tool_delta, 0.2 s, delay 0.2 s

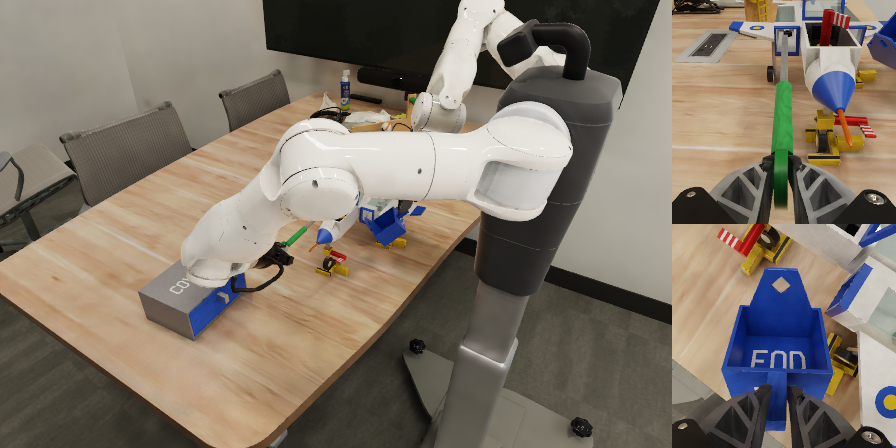R 168 575 912, -24 97 1, -1 -1 100, 12. L -120 620 813, 43 50 75, 87 0 -49, 7. Camera 744, 0 56 83, 100 0 0

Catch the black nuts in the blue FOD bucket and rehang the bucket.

R497492514497503507488 L500500500500500500493
